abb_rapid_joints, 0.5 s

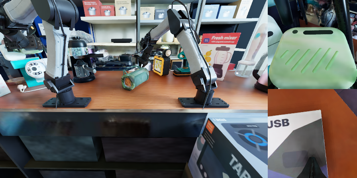R joints 27 129 105 -45 -12 -21, 446 -45 52, 21 34 -92, 78 -63 -5, 0. L joints 68 64 48 -19 33 19, 207 588 226, 76 45 -47, 52 -86 1, 91. Camera -418 -10 279, 90 2 -43, 2 -100 -1
T_ROB_R: MoveAbsJ [27.1,129.1,104.9,-45.3,-11.8,-21.3], vmax, fine, tool0;
T_ROB_R: g_MoveTo 0.0;
T_ROB_L: MoveAbsJ [68.5,63.8,48.4,-18.8,32.7,19.4], vmax, fine, tool0;
T_ROB_L: g_MoveTo 90.5;

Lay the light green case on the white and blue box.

T_ROB_R: MoveAbsJ [27.0,128.7,114.4,-53.4,-9.0,-21.4], vmax, fine, tool0;
T_ROB_L: MoveAbsJ [68.9,63.5,48.4,-19.0,33.5,19.9], vmax, fine, tool0;
T_ROB_L: g_MoveTo 49.8;
